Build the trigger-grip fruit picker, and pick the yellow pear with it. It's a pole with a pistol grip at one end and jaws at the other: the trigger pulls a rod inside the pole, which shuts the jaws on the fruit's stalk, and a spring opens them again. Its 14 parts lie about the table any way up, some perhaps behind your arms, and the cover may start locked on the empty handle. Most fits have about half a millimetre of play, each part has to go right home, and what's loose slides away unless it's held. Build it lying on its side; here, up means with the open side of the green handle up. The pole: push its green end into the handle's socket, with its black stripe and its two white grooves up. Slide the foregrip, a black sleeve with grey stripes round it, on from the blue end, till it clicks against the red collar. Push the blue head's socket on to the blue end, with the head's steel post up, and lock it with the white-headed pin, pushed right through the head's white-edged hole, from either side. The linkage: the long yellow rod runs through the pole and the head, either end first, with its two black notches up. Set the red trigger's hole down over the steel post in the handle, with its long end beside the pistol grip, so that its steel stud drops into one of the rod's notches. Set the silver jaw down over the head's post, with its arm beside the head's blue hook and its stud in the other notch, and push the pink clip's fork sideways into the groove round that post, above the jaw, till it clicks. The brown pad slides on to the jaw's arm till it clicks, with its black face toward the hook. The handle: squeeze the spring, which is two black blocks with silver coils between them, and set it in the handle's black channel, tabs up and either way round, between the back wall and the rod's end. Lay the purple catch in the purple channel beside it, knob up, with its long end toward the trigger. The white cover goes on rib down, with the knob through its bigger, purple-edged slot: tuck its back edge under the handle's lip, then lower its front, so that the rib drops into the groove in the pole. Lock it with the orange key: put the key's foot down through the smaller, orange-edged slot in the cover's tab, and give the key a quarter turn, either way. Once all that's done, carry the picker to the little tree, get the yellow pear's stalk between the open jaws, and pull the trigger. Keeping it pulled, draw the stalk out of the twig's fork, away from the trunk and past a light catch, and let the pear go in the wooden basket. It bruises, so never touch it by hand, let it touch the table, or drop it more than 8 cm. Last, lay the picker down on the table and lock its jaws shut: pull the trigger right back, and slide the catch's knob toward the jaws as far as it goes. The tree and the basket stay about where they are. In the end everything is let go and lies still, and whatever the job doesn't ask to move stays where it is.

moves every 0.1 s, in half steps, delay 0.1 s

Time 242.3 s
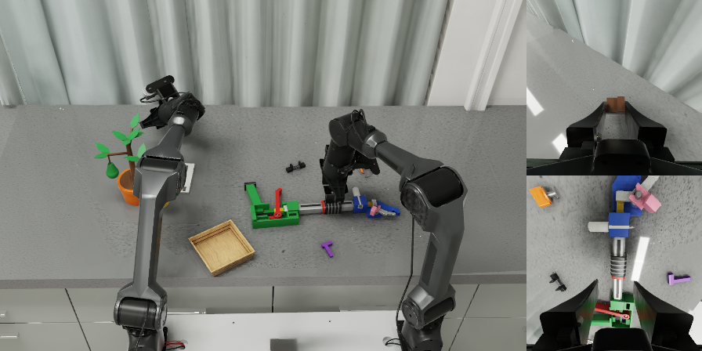C545 R540752488491599513507514401050 L428752564450562560577500564025

L505410485498502494490
L520452480496502483490
L533476480495502473490
L554512477492500457490
L569530475493498446490
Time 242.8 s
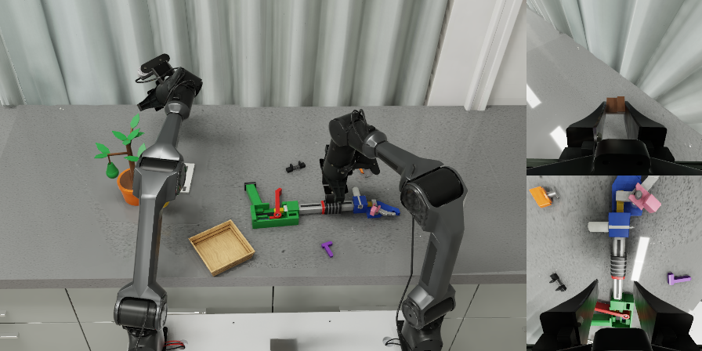C545 R540752488491599513507514401050 L431739561456569558575493566026

L583546471491492434490
L592556466490486427490
L594558459486482425490
L597558456483478425490
L600548454483476425490
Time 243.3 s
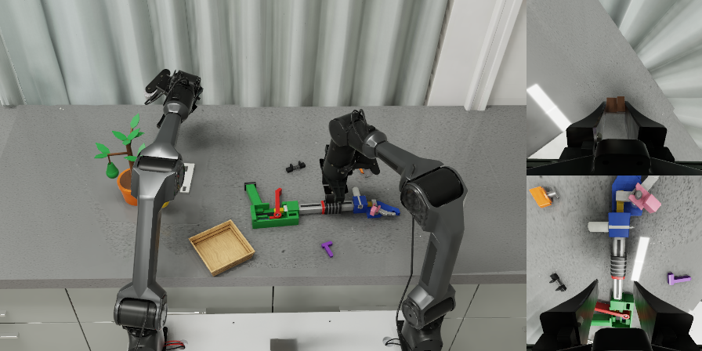C545 R540752488491599513507514401050 L446749553484587547559470575026

L600540451480472425490
L599530452479470426490
L598522455480470428490
L594514456478470432490
L593510457478468435490
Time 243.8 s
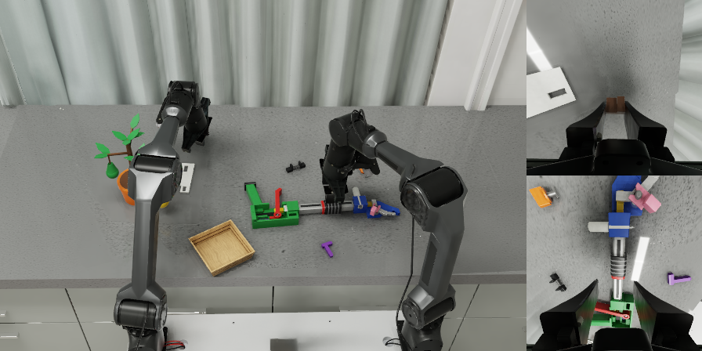C545 R540752488491599513507514401050 L462758543514593533526464590026

L587504460476468439490
L582500461475470440490
L579494463475472443490
L576492466474472446490
L570490468477472449490
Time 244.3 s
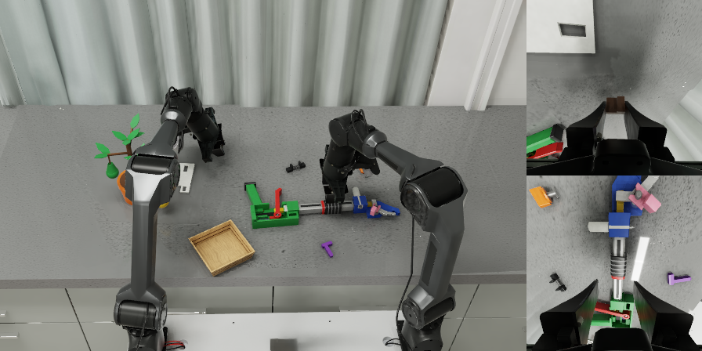C545 R540752488491599513507514401050 L474759535537590525497475597026

L566490470475474450490
L562490473477476454490
L559492476477476454490
L554498480478478459490
L551504483480480462490
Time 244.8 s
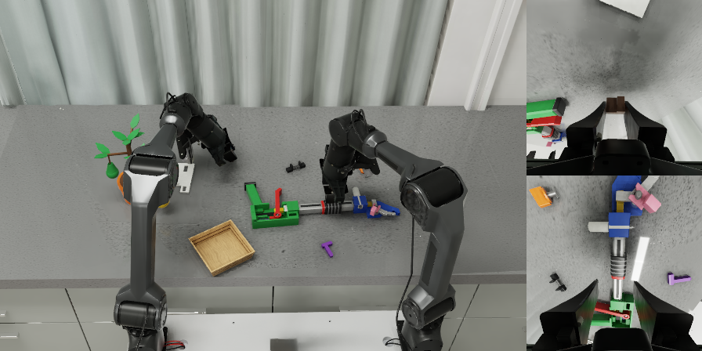C545 R540752488491599513507514401050 L481759530551584521478490597026

L542514488485486471490
L535522491489490475490
L532514494492494478490
L530504495493496480490
L530500495493496480490
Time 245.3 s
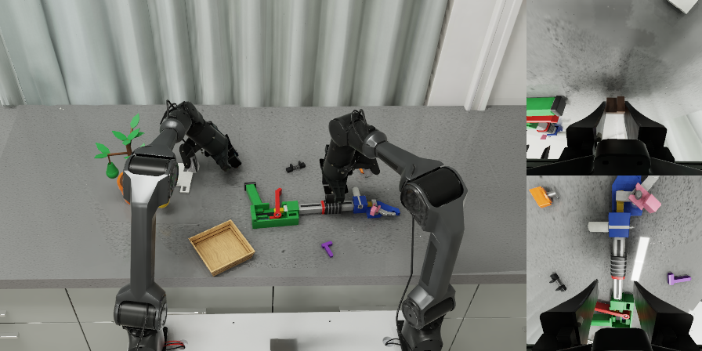C545 R540752488491599513507514401050 L483763529555581520471495596026

L530500495493496480490
L530500495492496481490
L529498494492496481490
L525498495493496482490
L520498496494498487490
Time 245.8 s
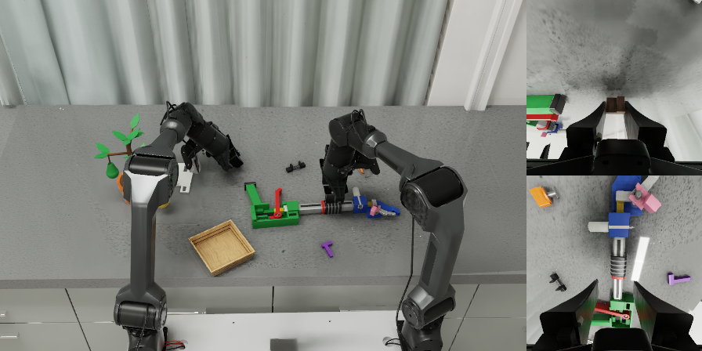C545 R540752488491599513507514401050 L484763528557579520471497596026

L514498498497498490490
L510496499498498494490
L504496499
hold
hold
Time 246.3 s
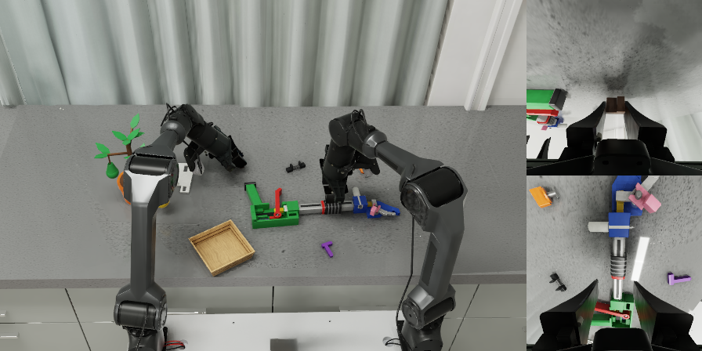C545 R540752488491599513507514401050 L486763528561577519470500595026

hold
L503508500
L504516499
L503516500
L501510502
L504504502
L503502500
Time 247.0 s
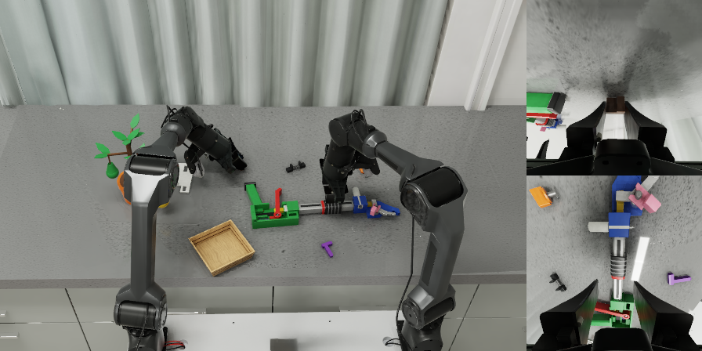C545 R540752488491599513507514401050 L486765528561577519469501595026

hold
hold
hold
hold
hold
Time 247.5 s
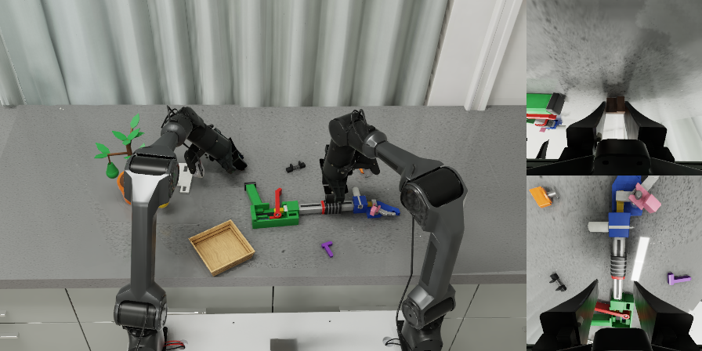C545 R540752488491599513507514401050 L487765528561577519469501595026

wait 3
L498500501500500500517
L497500500500500500517
L497498500500500500513
hold
L490478498
